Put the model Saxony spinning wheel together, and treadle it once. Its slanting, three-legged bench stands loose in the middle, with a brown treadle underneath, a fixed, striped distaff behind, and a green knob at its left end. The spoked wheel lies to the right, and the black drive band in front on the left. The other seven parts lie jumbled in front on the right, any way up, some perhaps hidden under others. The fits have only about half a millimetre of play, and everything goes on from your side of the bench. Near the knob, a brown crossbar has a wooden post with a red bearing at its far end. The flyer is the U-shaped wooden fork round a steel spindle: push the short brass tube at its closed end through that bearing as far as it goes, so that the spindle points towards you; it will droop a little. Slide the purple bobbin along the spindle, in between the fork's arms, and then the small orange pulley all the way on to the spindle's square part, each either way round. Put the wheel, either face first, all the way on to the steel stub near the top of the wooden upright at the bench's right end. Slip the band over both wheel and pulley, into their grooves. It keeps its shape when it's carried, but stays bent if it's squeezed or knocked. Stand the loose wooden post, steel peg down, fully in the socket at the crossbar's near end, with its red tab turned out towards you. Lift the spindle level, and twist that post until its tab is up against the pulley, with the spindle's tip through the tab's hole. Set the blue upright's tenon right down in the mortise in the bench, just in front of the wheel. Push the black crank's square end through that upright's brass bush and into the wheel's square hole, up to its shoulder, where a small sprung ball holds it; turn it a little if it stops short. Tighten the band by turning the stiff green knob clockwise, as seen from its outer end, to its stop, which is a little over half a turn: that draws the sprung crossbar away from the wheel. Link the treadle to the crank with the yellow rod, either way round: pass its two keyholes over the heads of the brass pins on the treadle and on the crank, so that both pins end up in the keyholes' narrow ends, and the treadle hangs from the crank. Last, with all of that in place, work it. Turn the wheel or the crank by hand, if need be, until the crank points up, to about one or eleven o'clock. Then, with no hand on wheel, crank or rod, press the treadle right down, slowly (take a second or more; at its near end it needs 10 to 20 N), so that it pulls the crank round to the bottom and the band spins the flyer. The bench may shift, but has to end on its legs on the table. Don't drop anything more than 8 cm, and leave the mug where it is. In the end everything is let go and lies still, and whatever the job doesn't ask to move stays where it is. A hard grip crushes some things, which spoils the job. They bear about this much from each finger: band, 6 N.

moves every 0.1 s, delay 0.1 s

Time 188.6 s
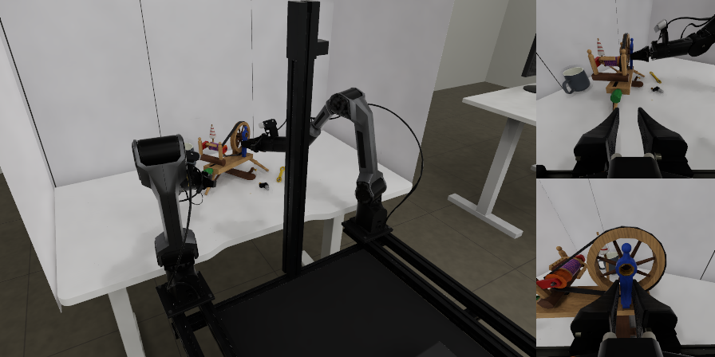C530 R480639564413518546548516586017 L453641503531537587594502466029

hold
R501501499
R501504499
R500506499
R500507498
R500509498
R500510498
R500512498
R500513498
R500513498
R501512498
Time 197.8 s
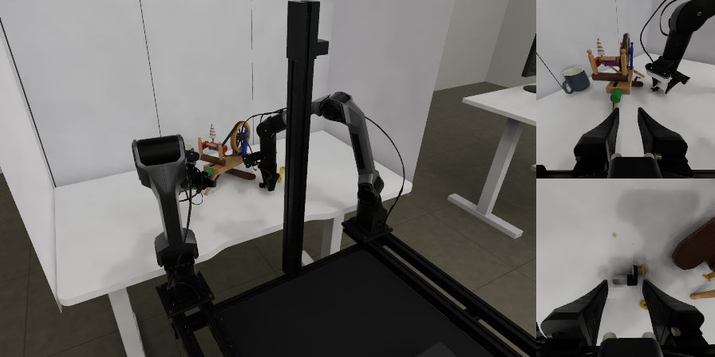C530 R503669534502600502471499596053 L453641503531537587594502466029

R500505500
R501504499
R501503499
R501503499
R501504499
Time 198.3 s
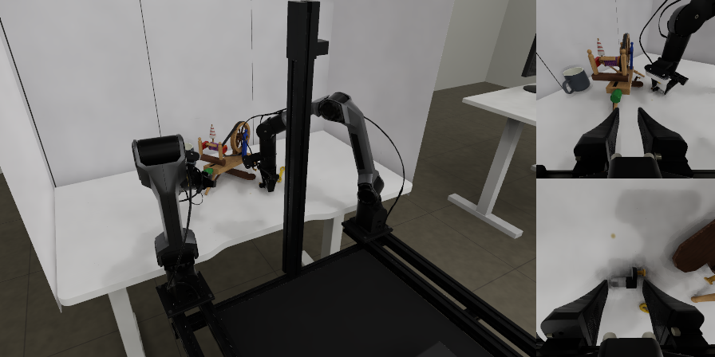C530 R502670535502600502471499596053 L453641503531537587594502466029

R501503499
hold
hold
hold
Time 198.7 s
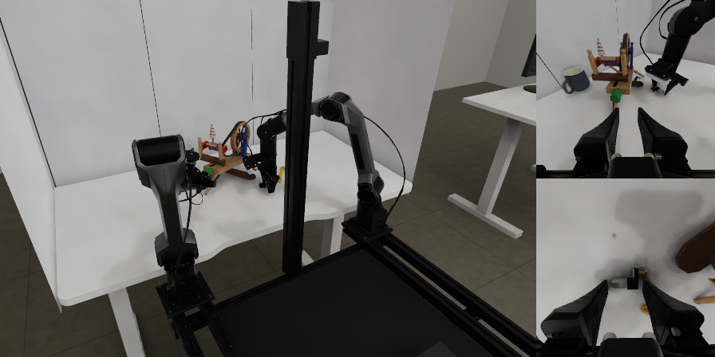C530 R503671534501600501471499596053 L453641503531537587594502466029

hold
R500500500499500500472
R500500500499500500472
R500500500499500500484
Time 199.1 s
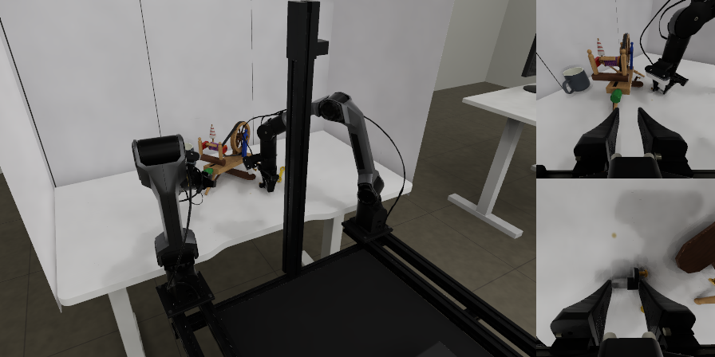C530 R503671534501600501471499596039 L453641503531537587594502466029

R500500500500500500489
R500499500500500500489
R500500500500500500489
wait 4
R500491499
R500481499500501500490
R498477499500508500490
R497473499500514501490
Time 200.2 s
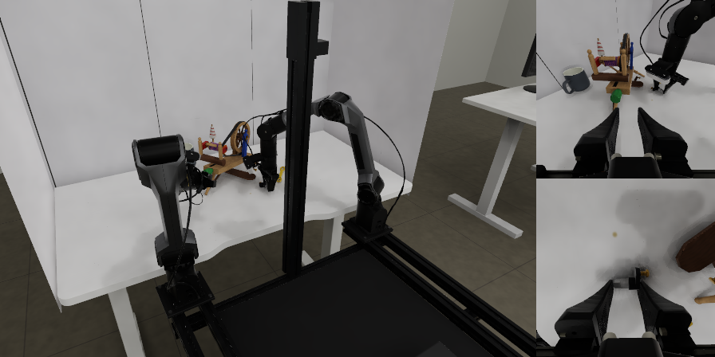C530 R503670534502600500471500596036 L453641503531537587594502466029

R496476499500524502490
R495479499500530502490
R494485499500536502490
R494489498500541502490
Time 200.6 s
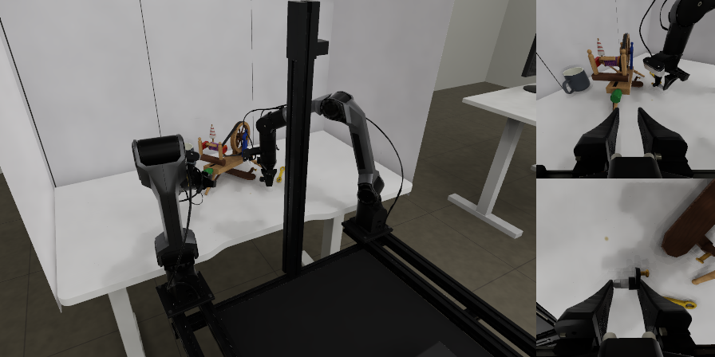C530 R503665534502600500496501600036 L453641503531537587594502466029

R494492498500543502490
R493493498500544502490
R493493498500544502490
R493495497500545502490
